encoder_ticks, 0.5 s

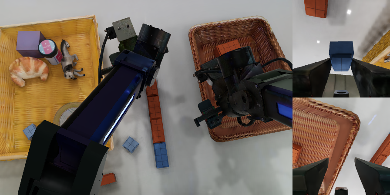R joints 1 112 50 -19 0 -9, 320 -230 121, 15 2 -99, -22 98 -1, 47. L joints -40 161 122 -25 -23 -38, 514 -54 81, 54 7 -84, -11 99 1, 31. Camera 210 -22 802, 25 -6 -97, -24 -97 0
2065,3318,2616,1837,2043,1944,47,1595,3877,3438,1769,1788,1613,31

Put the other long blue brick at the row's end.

2065,3313,2616,1836,2038,1941,47,1577,3989,3597,1768,1829,1727,0
